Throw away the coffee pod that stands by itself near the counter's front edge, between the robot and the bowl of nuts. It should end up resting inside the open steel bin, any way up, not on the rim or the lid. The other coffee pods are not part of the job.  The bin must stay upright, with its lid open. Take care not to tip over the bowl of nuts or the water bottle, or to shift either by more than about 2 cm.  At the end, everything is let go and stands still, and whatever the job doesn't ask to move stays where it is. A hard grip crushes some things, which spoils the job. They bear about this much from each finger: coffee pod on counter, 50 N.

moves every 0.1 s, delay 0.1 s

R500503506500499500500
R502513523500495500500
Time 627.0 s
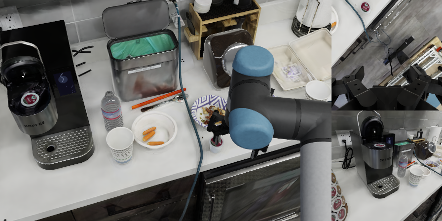C551 R543711387499600499590500456085

R503530546500490500500
R504551572500484500500
R503574593500479500500
R502564578500482500500
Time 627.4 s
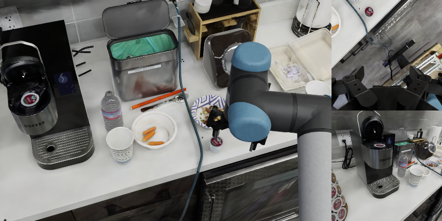C551 R544717396500600499593500462085

R500581585500479500500
R499596587500476500500
R498580568500481500500
R496594569500478500500
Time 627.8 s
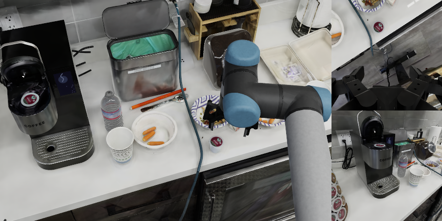C551 R544735418500600500598500479085

R495601564500478500500
R493607560500477500500
R493602551500478500500
R493583537500483500500
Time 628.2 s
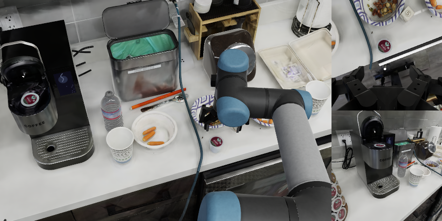C551 R544757434500600500600500497085

R495558522500488500500
R497536511499493500500
R498520504499496500500
R499511500
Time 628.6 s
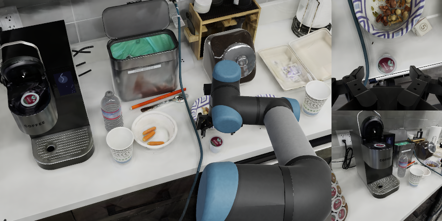C551 R543772442500600501600500508085

R499507499
R499505498
R499504498
R499503498
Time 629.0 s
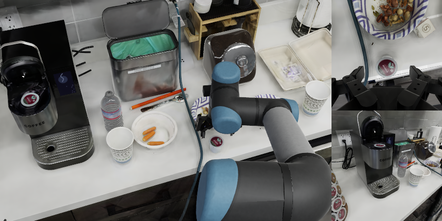C551 R542774442500600500600500509085

hold
hold
hold
hold
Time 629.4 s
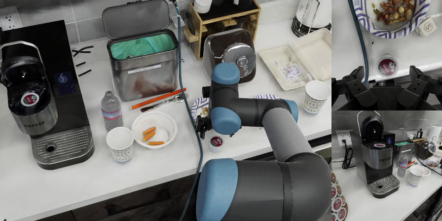C551 R542775441500600500600500510085

hold
R501509501
R501528499
R501538498
R501534498
R501525498
R501514499
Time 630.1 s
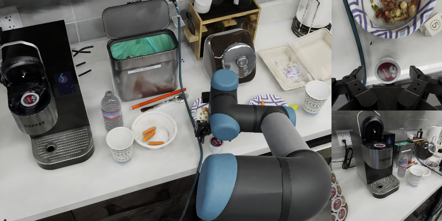C551 R542782441500600500600500510085

R501507500
R501503500
R501502500
hold
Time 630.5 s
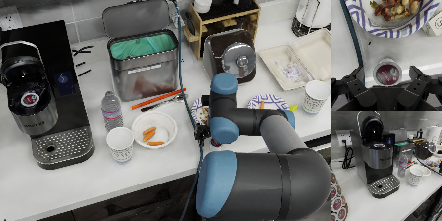C551 R542784441500600500600500510085

hold
hold
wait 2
R500499500500500500460
R500499500500500500460
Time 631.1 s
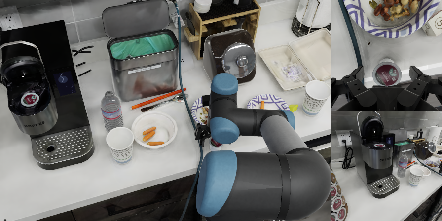C551 R542785441500600500600500509085

R500499500500500500460
hold
R500499500500500500464
R500499500500500500478
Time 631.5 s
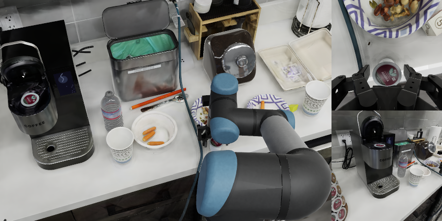C551 R542785441500600500600500509057

R500499500500500500491
hold
hold
hold
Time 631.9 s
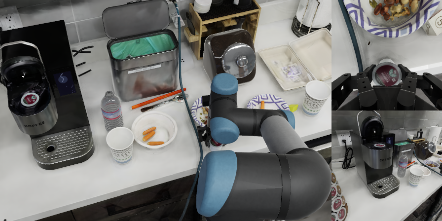C551 R542785441500600500600500509044

hold
R500489503
R499464507
R498432510
R497402509
R495388504
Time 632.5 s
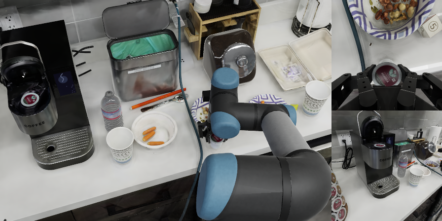C551 R542777442500600500600500509043

R495399499
R496426497
R497454496
R498476497
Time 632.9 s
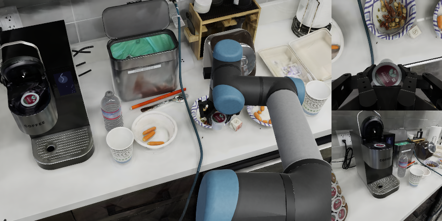C551 R542754443500600500600500509043

R498489499
R498495499
R499498500
hold
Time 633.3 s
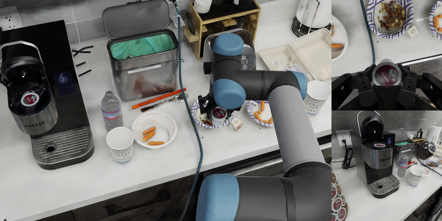C551 R541750443500600500600500509043

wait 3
R498499504
R494493517502499500500
R486485535505498500500
R476476557507497500500
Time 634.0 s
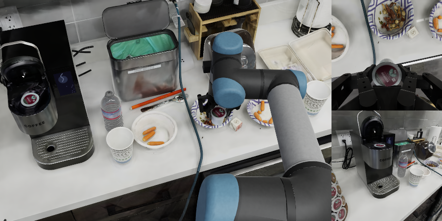C551 R541748444500600501600500510043

R465467578510495501500
R453460595513494501500
R440456607515493502500
R450466585512494502500
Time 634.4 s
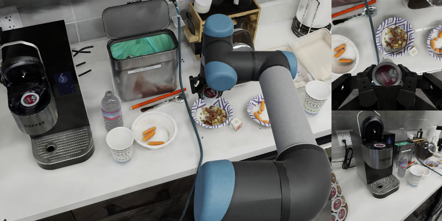C551 R534741461499600509599499513043

R441465587512494502500
R432466588513493503500
R420465592514493503500
R434474572511494503500
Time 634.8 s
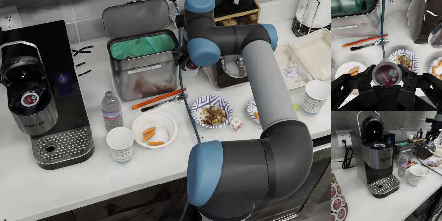C551 R520731483497598520598499518043

R429475568512494503500
R426478562512494504500
R423479558512494504500
R424482552511494504500
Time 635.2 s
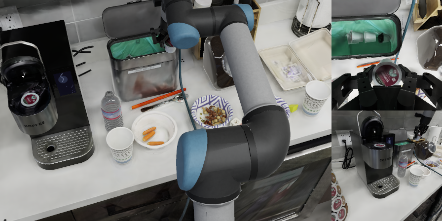C551 R502723500494595530597499523043

R433486542510494504500
R449492530507495503500
R466497519504497502500
R480501511502498501500
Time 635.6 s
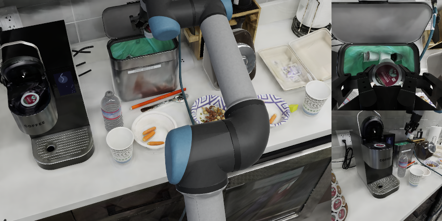C551 R486718511489592538596500528043

R489503506
R495504503
R498505502
R499505502
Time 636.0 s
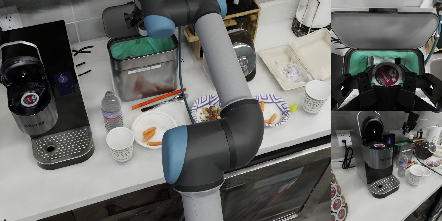C551 R483717513488591539596500529043

R499505501
R500504501
R500503500
hold
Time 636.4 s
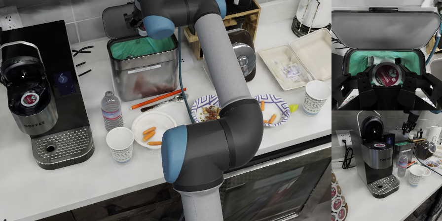C551 R483718513488591539596500529043

hold
hold
hold
hold
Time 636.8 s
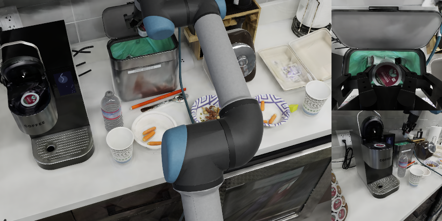C551 R483719513488591539596500529043

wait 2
R500498500
R500497500
R499519505497500499500
R496567514488501497500
R494615520480501494500
R494608518482501494500
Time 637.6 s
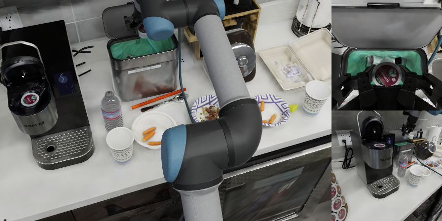C551 R482724514489593536596500529043

R495607514482501494500
R497575508487500496500
R498550504492500497500
R499530502495500498500
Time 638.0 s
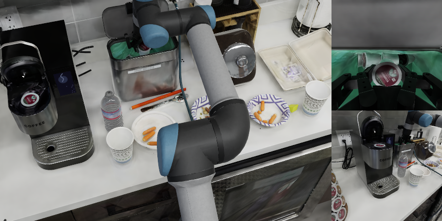C551 R481748518493597522596500528043

R499517500
R499510500
R499507500
R499505500
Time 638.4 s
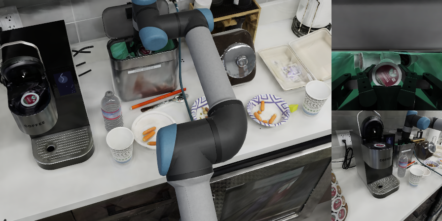C551 R481753518494598520596500528043

R499503500
hold
hold
hold
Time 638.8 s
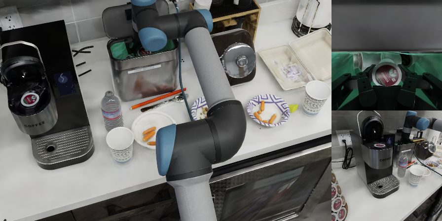C551 R481754518495598519596500528043

hold
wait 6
R501498500500500501540
R501498500500500501540
R500498500500500501540
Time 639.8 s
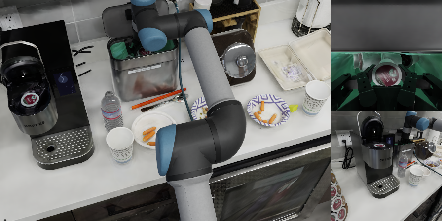C551 R481754518494598519596500528043

R501498500500500500540
R500498500500500500534
R501499500500500500521
R500499500500500500507
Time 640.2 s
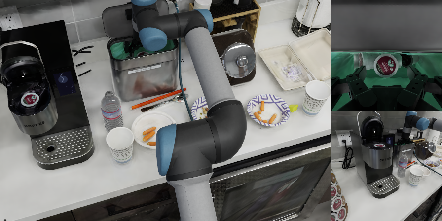C551 R481754518494598519596501528080

hold
hold
hold
R501479497503500501500
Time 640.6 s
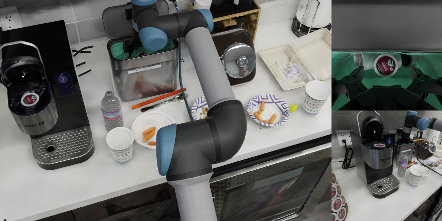C551 R481754518494598519596501528085

R504434488508500502500
R507391477514500504500
R507401478513500504500
R507404476513500504500
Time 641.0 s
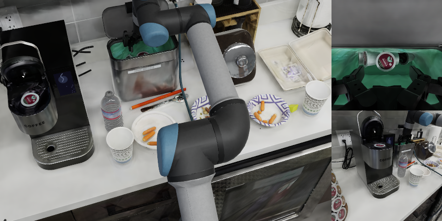C551 R482741516492597524596500528085

R505435482509500502500
R503460488505500501500
R502479493
R501491497
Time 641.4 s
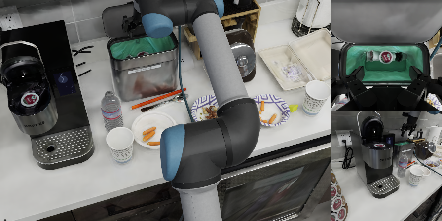C551 R483723512490594532596500528085

R500497499
hold
hold
hold
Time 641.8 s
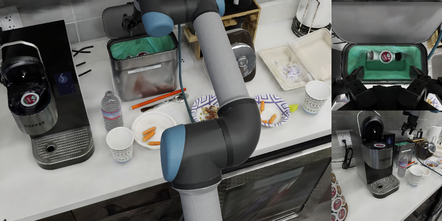C551 R483721511490594533596500528085

hold
hold
hold
hold
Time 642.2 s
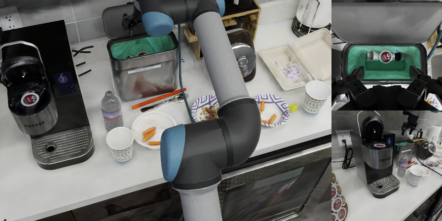C551 R483721511490594533596500528085

R500502500
R500502500
R500502500
R500502500
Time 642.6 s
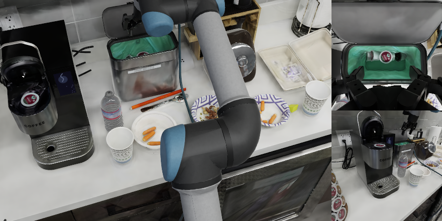C551 R483721511490594533596500528085

hold
hold
hold
hold
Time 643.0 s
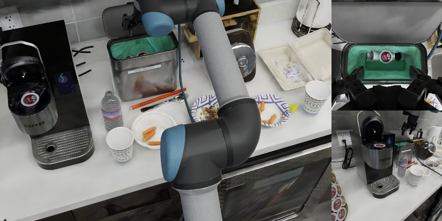C551 R483721511490594533596500528085

done
